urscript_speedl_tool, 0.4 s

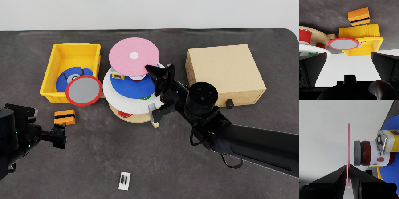R -4 495 392, -65 -1 76, -1 100 1, 4. L -276 569 265, 12 68 72, -98 -3 18, 81. Camera 734, -1 86 51, 100 1 0

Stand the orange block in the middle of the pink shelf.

speedl(in_tool([0.000, 0.011, 0.001, 0.00, 0.00, 0.00]), a=5) # right
rq_move(255) # right
speedl(in_tool([0.039, 0.016, 0.106, -0.24, -0.17, -0.18]), a=5) # left
rq_move(8) # left
